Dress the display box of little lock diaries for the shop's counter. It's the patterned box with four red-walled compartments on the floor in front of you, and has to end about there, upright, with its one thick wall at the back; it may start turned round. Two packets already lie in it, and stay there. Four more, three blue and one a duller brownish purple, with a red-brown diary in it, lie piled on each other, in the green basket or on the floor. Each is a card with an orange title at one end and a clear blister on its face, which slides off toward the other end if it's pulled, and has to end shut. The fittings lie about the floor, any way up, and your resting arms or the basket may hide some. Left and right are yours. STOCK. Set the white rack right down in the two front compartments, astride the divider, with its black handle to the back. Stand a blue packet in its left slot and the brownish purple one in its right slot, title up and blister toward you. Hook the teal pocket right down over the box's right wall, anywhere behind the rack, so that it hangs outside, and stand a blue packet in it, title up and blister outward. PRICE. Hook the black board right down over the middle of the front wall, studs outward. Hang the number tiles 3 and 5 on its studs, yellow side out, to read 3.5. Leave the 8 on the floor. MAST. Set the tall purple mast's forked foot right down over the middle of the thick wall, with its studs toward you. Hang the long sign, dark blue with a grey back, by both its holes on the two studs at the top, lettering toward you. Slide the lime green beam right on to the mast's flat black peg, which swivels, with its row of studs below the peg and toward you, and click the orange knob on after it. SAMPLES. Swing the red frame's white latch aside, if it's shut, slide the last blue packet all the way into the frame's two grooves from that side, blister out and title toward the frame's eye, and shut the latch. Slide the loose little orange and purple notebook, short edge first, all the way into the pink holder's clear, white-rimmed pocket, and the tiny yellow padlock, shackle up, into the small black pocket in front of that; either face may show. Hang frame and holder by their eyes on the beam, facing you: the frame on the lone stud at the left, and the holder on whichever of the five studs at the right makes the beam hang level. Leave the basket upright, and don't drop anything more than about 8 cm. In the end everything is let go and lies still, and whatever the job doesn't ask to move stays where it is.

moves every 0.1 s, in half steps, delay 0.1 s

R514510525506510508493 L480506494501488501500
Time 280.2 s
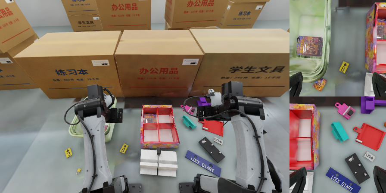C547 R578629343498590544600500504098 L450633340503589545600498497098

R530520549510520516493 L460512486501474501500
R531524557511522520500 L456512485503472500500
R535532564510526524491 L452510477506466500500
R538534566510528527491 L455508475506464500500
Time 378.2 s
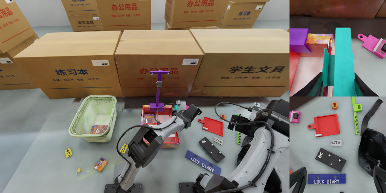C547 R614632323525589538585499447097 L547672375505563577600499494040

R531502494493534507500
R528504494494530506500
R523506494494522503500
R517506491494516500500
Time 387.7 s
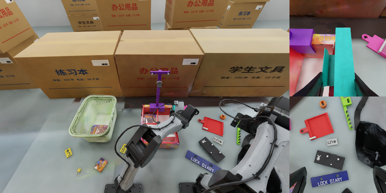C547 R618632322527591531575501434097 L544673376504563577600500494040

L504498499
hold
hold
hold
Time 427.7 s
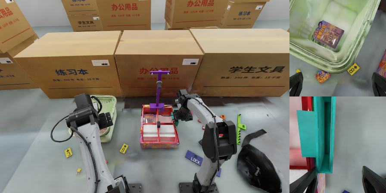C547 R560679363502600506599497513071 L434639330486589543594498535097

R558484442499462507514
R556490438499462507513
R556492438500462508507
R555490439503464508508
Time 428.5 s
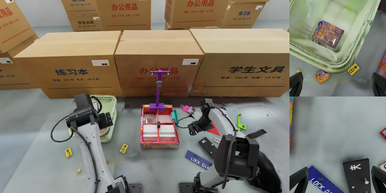C547 R582681344497600501593502537092 L434639330486589543594498535097

R552498445511472508500
R551500443511476508500
R549500445513476507500
R545502449513478507500
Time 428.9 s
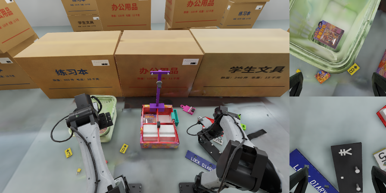C547 R593684334495600503590503543092 L434639330486589543594498535097

R528498463511480506500
R521496470511482506500
R516496476513484504500
R517496475513488504500
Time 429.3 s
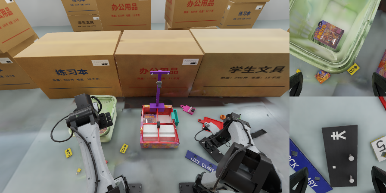C547 R600685328494600504588503548092 L434639330486589543594498535097

R511494477513490504500
R507492484513490504500
R504492487510492504500
R501492490510492504500
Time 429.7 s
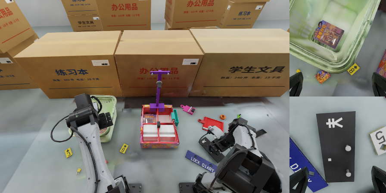C547 R604687324494600506587502550092 L434639330486589543594498535097

R500492489510494504500
R500492489508494506500
R500492489508496506500
R496490493508496506500
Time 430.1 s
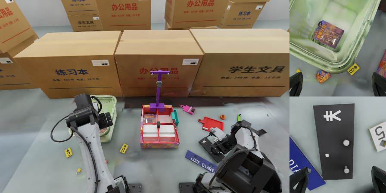C547 R606687322494600507586501551092 L434639330486589543594498535097

R492490497508496506500
R487490499508496506500
R486490500507496504500
R487488499507498504500
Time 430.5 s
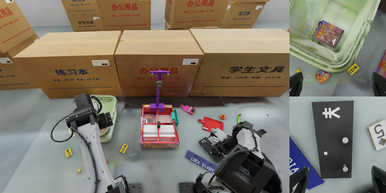C547 R606687322494600508585501552092 L434639330486589543594498535097

R489488500507498504500
R489488500506498506500
R490494499
R492498497
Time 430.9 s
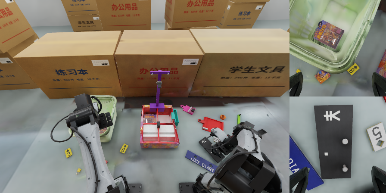C547 R605686322493599511585500553092 L434639330486589543594498535097

R494498497
hold
hold
hold
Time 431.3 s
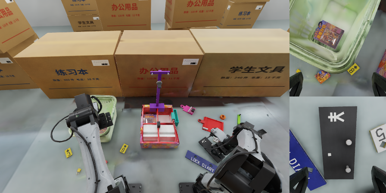C547 R604686322491599510585502553092 L434639330486589543594498535097

hold
hold
R504500501
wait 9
R503522508501500496496
R503540514503500494500
R501548513503500494500
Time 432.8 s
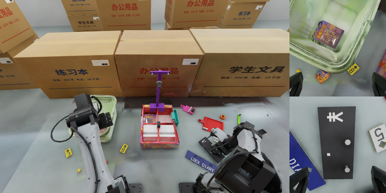C547 R605687323493599512585499553089 L434639330486589543594498535097

R496554507
R494548506
R492544503497500500500
R492540500
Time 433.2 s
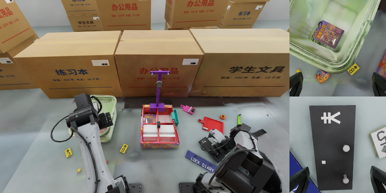C547 R605693324494599513585498553089 L434639330486589543594498535097

R490536499
R489534497
R489532494494502503500
R489534494494502503500
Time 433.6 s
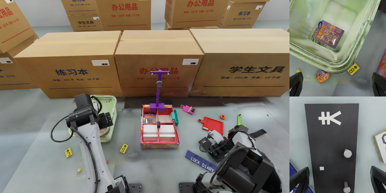C547 R605696324494599513585498553089 L434639330486589543594498535097

R489532494494502503500
R487526493494502503500
R489518494
R489516494
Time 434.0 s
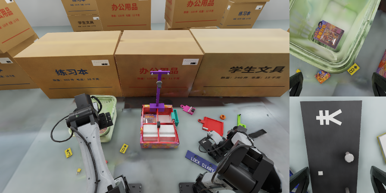C547 R605698324493599513585499553089 L434639330486589543594498535097

R487516493
R487516493
R490512493
R496508493
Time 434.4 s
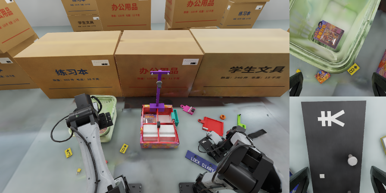C547 R604700324492599511585500553089 L434639330486589543594498535097

R499502496
hold
hold
hold
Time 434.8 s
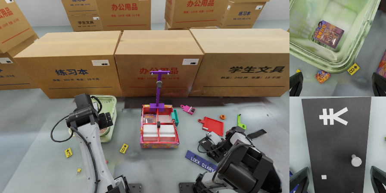C547 R604700323493599511585501552089 L434639330486589543594498535097

hold
R490500490494498503466 L527500501500514492494
R480500480490498507466 L557498503499528482494
R484472484493500507482 L579496503499540473489
R490444490496500504490 L593496503497548469493
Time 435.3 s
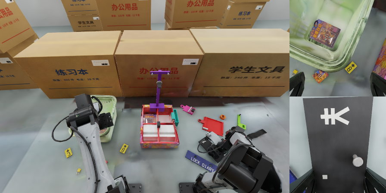C547 R603700323492599509585502553066 L439639331495590543596492527089

R479420501504492499490 L598496501499552467489
R470404518516486490490 L602498500497552466492
R448412518521476487490 L600496501500552466488
R434424516521470490490 L598494501501550467492
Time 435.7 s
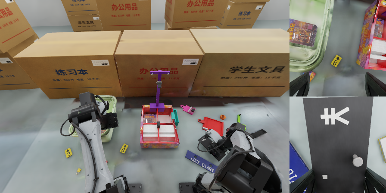C547 R598689325495599514581496559066 L452639333519589541597478504074

R445448510516476493490 L576494500501538473500
R441454509517474494490 L575494501503540475493
R436454510520470494490 L579492503506542475493
R428448513525464491490 L589494504506548472489
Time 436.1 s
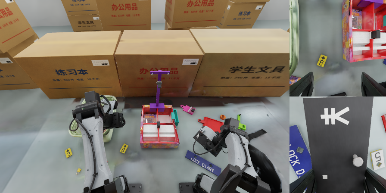C547 R589680327498597522570485570066 L463640335536586536593467486064

R429444514528460491490 L592494504507550470492
R431448516530460493490 L592494504506550469492
R434450516530458493490 L593496503506550469500
R432452517531458494490 L595496501504550467500
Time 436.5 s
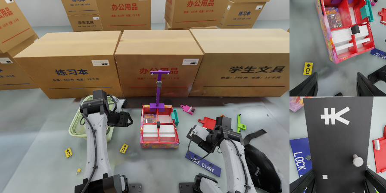C547 R577672328498594535553471580066 L476640338554579528583457464053

R434450518533458493490 L595494501506550466500
R436450521534456494490 L596496500506548466500
R438448526537456494490 L596494500506548466500
R438448528538456496490 L596496500506548466500
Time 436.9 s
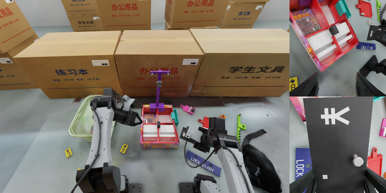C547 R566666329492588546534459585066 L490641339569571514565448445053

R435448528540456494490 L595498501506546466500
R435446528541456496490 L595500501506546466500
R435444531544456496490 L595500498506544466500
R436446530542458497490 L596500497504544465500
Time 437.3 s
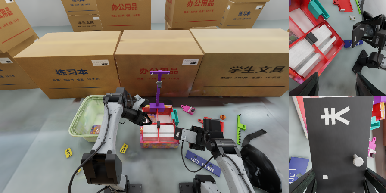C547 R556661330483581556513445583066 L505643340579561497544441432053

R439448530540460497490 L591498497503540466500
R452454526534468497490 L571492497501530470500
R455456523533470499490 L544486496503518477500
R455460520533470499490 L523480494503510483500
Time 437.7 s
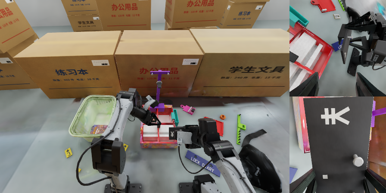C547 R549657331475575561498436577066 L517646341583553484525438426053

R455460520531470500490 L514480494501506487500
R468464518527478501490 L511482494500504489500
R470464518524482501490 L510486493499504490500
R472466517524484501490 L510490493497504492500
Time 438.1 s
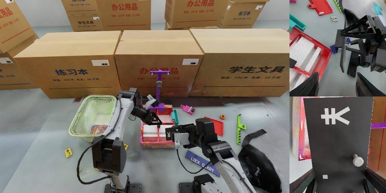C547 R544656332470571564489431572066 L517644341584551484523439424053

R470466516524482501490 L508492492496502493500
R475468517524484501490 L507494493496502496500
R475466517523484503490 L504498496
R475466514521484501490
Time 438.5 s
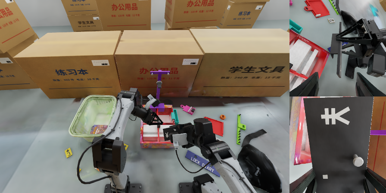C547 R541655332466569564483428568066 L519643341586548483520437425053

R475468514520486503490
R479470513517488503490
R484472513517492503490
R489474511514494503490
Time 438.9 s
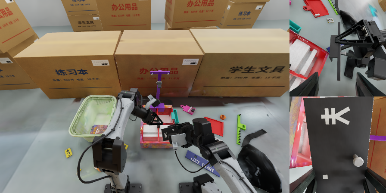C547 R539654332464567565480426565066 L519643340586548482520437425053

R489474511514494503490
R492476511513496504490
R492476511513496504490
R493478510511496503490
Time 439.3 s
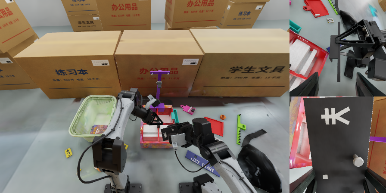C547 R538654333463565566480425563066 L519643340586548482520437425053

R494482506508496503490
R496488504506498503490
R499490501
R500494500
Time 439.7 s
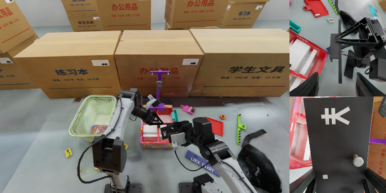C547 R537652334461563568479423560066 L519643340586548482520437425053

hold
hold
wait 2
L508508500503498500500
L517514500
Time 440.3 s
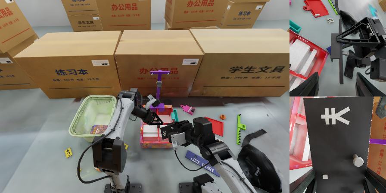C547 R537651334461562568479422559066 L519643341586548482520437425053

L520518500504498501500
L513510499504496501500
L508504497507496501500
L507502493507496501500
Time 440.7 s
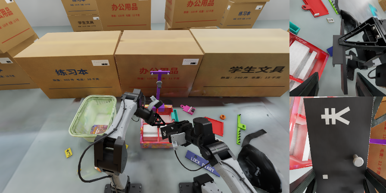C547 R537651334461562568479422559066 L522646341586548482520437425053

L508504489504496501500
L508506489
L508508492
L503504494
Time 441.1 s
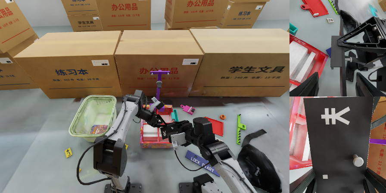C547 R537651334461562568479422559066 L524648340586548482520436426053

L499500496506496503500
L496496496506496503500
L494498494504498504500
L494498494
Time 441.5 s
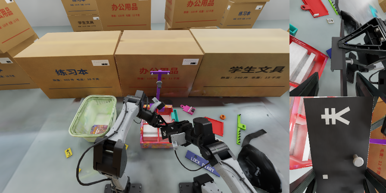C547 R537651334461562568480422559066 L525648340586548482520436426053

L494500494
L496498493
L496498493
hold
